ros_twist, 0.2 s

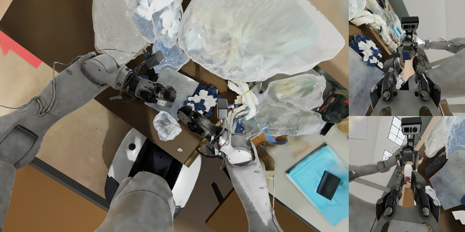R 343 46 181, 15 98 9, 49 0 -87, 17. L 365 90 194, 1 -100 0, -50 0 87, 30. Camera 369 78 728, -8 -3 -100, 42 -91 0

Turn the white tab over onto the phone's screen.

right_twist: {linear: {x: -0.002, y: -0.001, z: -0.001}, angular: {x: 0.00, y: 0.00, z: 0.00}}
right_gripper: {position: 0.014}
left_twist: {linear: {x: 0.004, y: -0.031, z: -0.006}, angular: {x: 0.01, y: 0.12, z: 0.00}}
left_gripper: {position: 0.030}
